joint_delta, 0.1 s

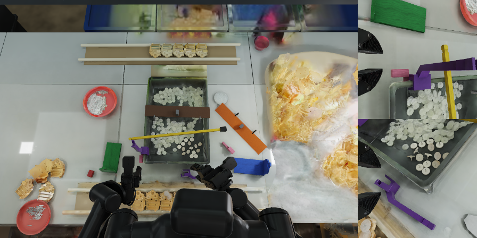R joints 12 -27 38 -133 -105 -11 -77, 260 -28 128, 25 34 -91, -76 -51 -40, 41. L joints 35 38 7 -140 70 57 47, 277 279 116, 51 4 -86, 0 -100 -5, 25. Camera 74 59 1389, 35 0 -94, 0 -100 0

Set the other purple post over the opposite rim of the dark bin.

R503533480519492448446501 L500500500500500500500501
